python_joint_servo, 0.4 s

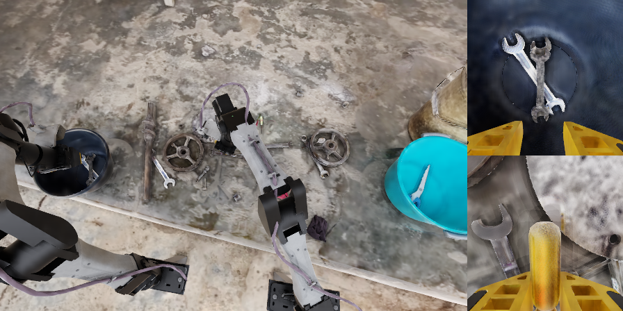R joints 32 149 136 -67 -6 -43, 448 79 28, 10 20 -97, 97 -25 5, 15. L joints 50 112 98 -67 7 27, 279 531 126, 19 5 -98, 37 -93 2, 29. Camera 147 1 753, 34 6 -94, 16 -99 0
right.servo_j([0.566, 2.594, 2.379, -1.167, -0.106, -0.746])
right.gripper.move(0.015)
left.servo_j([0.868, 1.947, 1.705, -1.164, 0.118, 0.474])
left.gripper.move(0.029)

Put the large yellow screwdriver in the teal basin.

right.servo_j([0.477, 2.374, 2.278, -1.197, -0.121, -0.736])
right.gripper.move(0.000)
left.servo_j([0.805, 1.868, 1.697, -1.211, 0.137, 0.547])
left.gripper.move(0.030)
